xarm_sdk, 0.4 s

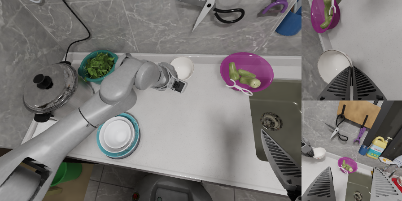R 455 -242 369, 92 -8 -37, 6 -93 35, 118. L 717 33 128, 49 -23 -84, -76 35 -54, 3. Camera 357 1 694, 39 20 -90, 16 -98 -15
right.set_servo_cartesian([454.9, -241.7, 368.8, 136.6, -59.1, 43.0])
right.set_gripper_position(838)
left.set_servo_cartesian([717.5, 32.7, 128.0, -147.1, -0.4, -114.9])
left.set_gripper_position(22)

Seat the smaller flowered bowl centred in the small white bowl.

left.set_servo_cartesian([669.2, 73.0, 136.2, -147.2, 0.5, -114.9])
left.set_gripper_position(0)
